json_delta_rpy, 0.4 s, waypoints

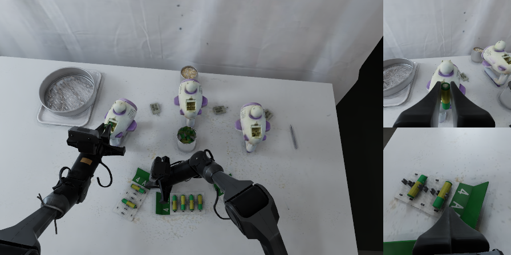R 292 126 13, -19 75 -64, 98 9 -18, 0. L 400 257 200, 95 -9 -30, -10 -99 -1, 12. Camera 14 -20 1003, 46 2 -89, 9 -100 2

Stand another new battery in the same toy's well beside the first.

{"right": {"position": {"x": -0.8, "y": -0.4, "z": -4.7}, "rotation": {"roll": -1.0, "pitch": 0.6, "yaw": -0.3}}, "left": {"position": {"x": 42.1, "y": -1.7, "z": -7.0}, "rotation": {"roll": -0.9, "pitch": -6.8, "yaw": 0.3}, "grip": 0.00}}
